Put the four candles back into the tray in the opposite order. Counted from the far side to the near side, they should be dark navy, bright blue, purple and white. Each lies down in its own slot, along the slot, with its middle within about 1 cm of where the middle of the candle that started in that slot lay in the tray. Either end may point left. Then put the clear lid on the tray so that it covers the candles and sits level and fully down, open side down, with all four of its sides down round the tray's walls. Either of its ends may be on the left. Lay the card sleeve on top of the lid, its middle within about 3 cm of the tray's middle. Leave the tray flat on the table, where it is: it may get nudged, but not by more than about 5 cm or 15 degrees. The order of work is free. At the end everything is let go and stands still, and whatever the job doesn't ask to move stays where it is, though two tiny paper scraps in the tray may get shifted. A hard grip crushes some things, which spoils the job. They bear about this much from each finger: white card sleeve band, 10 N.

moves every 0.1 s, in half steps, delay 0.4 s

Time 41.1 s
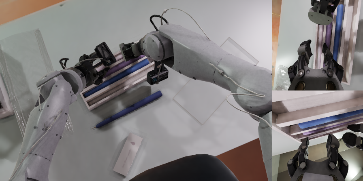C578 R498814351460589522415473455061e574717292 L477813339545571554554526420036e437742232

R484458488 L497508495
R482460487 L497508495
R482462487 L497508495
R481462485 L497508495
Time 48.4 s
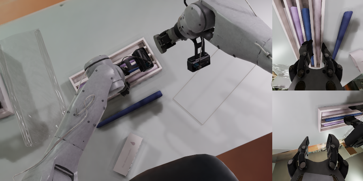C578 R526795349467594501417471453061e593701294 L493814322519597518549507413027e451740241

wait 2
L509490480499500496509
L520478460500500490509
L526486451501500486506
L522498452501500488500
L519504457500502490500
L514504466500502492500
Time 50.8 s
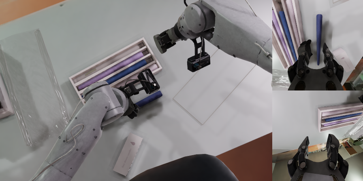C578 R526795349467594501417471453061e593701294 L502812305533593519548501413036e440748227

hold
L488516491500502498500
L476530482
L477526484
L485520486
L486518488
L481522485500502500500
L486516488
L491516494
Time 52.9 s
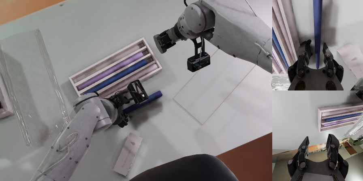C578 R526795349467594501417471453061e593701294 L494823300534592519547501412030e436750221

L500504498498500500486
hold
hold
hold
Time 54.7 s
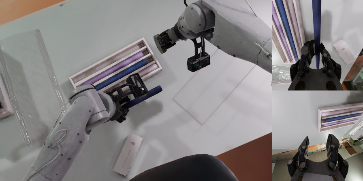C578 R526795349467594501417471453061e593701294 L493807302534592518547500412016e434747224

L475502568512500509490
L475502568512498509490
L480500563510500509490
L483500553509500506490
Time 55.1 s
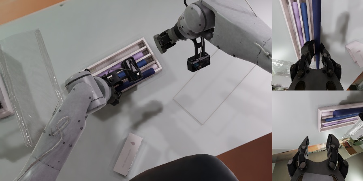C578 R526795349467594501417471453061e593701294 L488807316528592526548510413016e436743230

L487498544507500504490
L492498525
L495496521503500503490
L494496523505500503490
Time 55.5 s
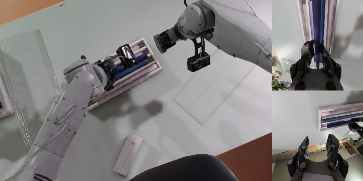C578 R526795349467594501417471453061e593701294 L483808329522592533547520414016e440740236

L494496523
L495496519503500503490
L498496518
L500496516504500501490
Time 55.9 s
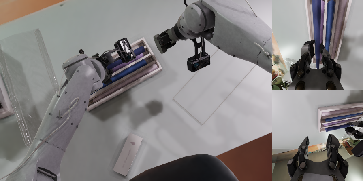C578 R526795349467594501417471453061e593701294 L480809334520591536547523415016e442738239

L496496516
L496496516503500503490
L499496514
L502494509
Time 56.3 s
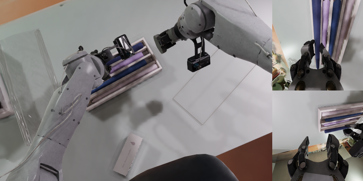C578 R526795349467594501417471453061e593701294 L479809337518591538547526415016e444736241

L501494504
L501494504
L501494504
L501494504
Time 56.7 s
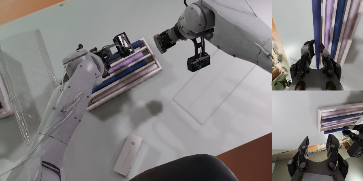C578 R526795349467594501417471453061e593701294 L478809339517591539546527416016e445735242

L501496502
hold
hold
L503510503497500503490
L505518503496500507490
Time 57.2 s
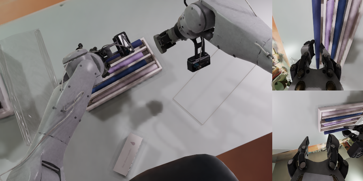C578 R526795349467594501417471453061e593701294 L478809340517590539546528416016e445735243

L508518502496500507490
L506514501496500507490
L505512503496500507490
L507512504496500507490
L507510504
L509506504497500503490
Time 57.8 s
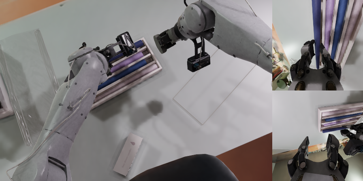C578 R526795349467594501417471453061e593701294 L479812340513592537545528415016e449734245

L507506504
L505502503500500502514
L500502500500500502513
L500500500500500500510
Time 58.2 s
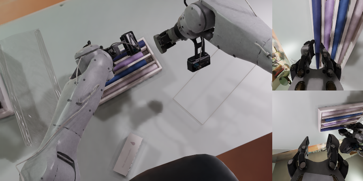C578 R526795349467594501417471453061e593701294 L481814341510593535544528415016e454732247

hold
hold
hold
hold
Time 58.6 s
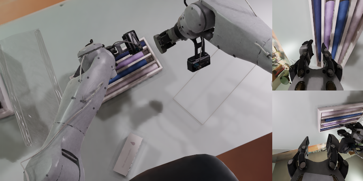C578 R526795349467594501417471453061e593701294 L482814342509593535544528414026e456731248

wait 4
R478516488 L500484492504500493505
R456534477 L500466482508500485505
R457532473 L498472485507500487500
R457530475 L499488477508500485500
R450534475 L502492467511500480500
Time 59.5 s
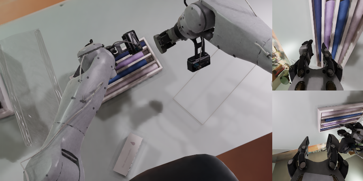C578 R525795349467594502416471453061e593701294 L482813342510593535544528415028e455732248

R444540468 L495498462511500480500
R466524479 L497500477505500489500
R473518485 L499502477505500487500
R474518489 L502498474509500482500
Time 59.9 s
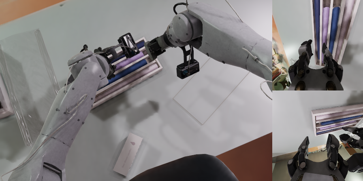C578 R517801345467594502416472453061e588705294 L482808338520589541547528416031e444737241

R469522482 L494506468508498485500
R475518486 L498504475507500487500
R485510492 L501504486504500493500
R494502499 L497508489503500495500
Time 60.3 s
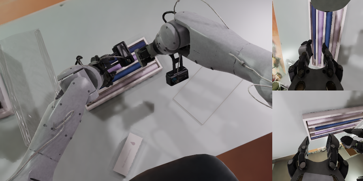C578 R510807341467594502416471453061e583708294 L482807333530583546550528418031e436741232

L500508490504500491500
L495512486504498491500
L497510487504500491500
L499510487504500493500
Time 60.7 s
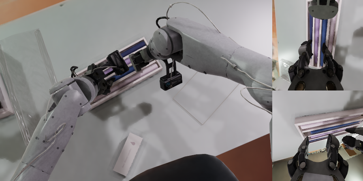C578 R507810339467594501417471453061e580710294 L482808329536579550552527419031e431744225

L497510489504500493500
L500508490504500493500
L498506493
hold
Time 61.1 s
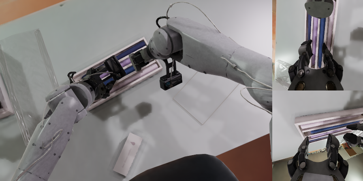C578 R506809339467594501417471453061e580710294 L482810326541574553554527420031e429745222

hold
hold
R502508500 L501504502
R504518499500502498500 L503506503
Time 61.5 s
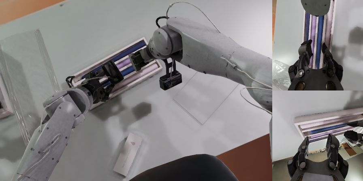C578 R506809339467594501417471453061e580710294 L482811325544572554555526421031e428746219

R502520499 L503508503
R502516499 L504506501
R502512500 L502506500
R502512499 L502506500
R500512498 L502506500
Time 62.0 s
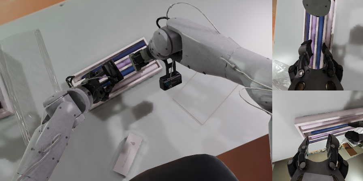C578 R507811339467594502416472454061e579711293 L482811325544572554555526421031e429746219

R500510500 L502506500
R500508500 L502508500
R502506499 L502508500
R499504498 L502508500
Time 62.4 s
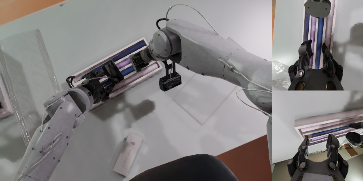C578 R507813339467595502416472454061e579713293 L482812325544572554555526421031e429746220

R493504494 L502508500
R489504493 L500508498
R489502493 L500508498
R489502493 L501508496
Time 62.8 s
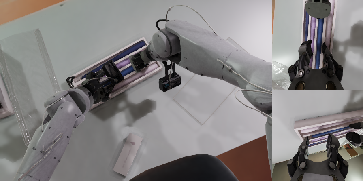C578 R506814339467595502416472454061e578713293 L482813325544571555555526421031e429746220

R489500493 L501508496
R488500491 L501508496
R489500493 L501508496
R493500494 L499508496
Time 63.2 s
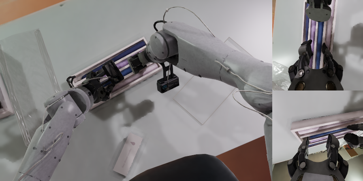C578 R505815338468595502416472454061e577714293 L482813326544571555556526421031e430746220

R493500494 L499508496
R493500494 L501508496
R493500494 L501508496
R493500494 L501508496
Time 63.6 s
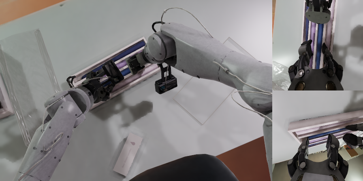C578 R504815338468595502415473454061e576714293 L482813326544571555556526421031e430746220

R495500495 L501508496
R495500495 L501508496
R495500495 L501508496
R495494495 L501508496
R493488494 L501508496
R493478494 L501508496
R491470494 L501508496
R489464493 L501508496
R487462493 L501508496
R486462490 L501508496
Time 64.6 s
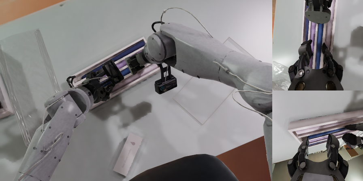C578 R504814338468595503415473454061e577713293 L482813326544571555556527421031e430746220

R486462490 L501508496
R484462490 L501508496
R484462490 L501508496
R483462486 L501508496
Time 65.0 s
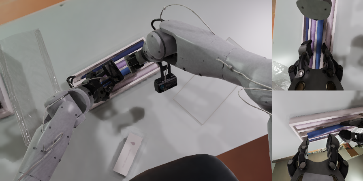C578 R503808337469595503415473454061e578709294 L482813326544571555556527421031e430746220

R484464482 L501508496
R487478485 L501508496
R492490490 L501508496
R497498495 L501508496
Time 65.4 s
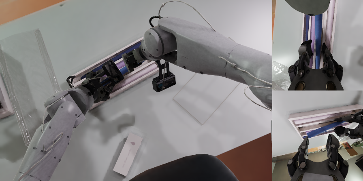C578 R501801336469595503415473454061e580705294 L482813326544571555556527421031e430746220

R497498495 L501508496
R497498495 L501508494
R497498495 L499508494
R497500495 L499506494
